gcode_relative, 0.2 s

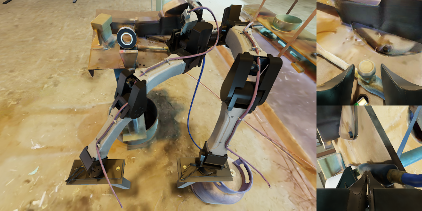R 504 -184 998, 65 58 -49, -35 -34 -87, 0. L 500 -99 1019, 86 50 0, 50 -86 -1, 41. Camera -113 -20 1352, 58 -2 -81, -2 -100 1

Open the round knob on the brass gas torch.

T2 G91 G1 X-1.8 Y0.6 Z0.8 A0.0 B-0.1 C-8.2 S41.6
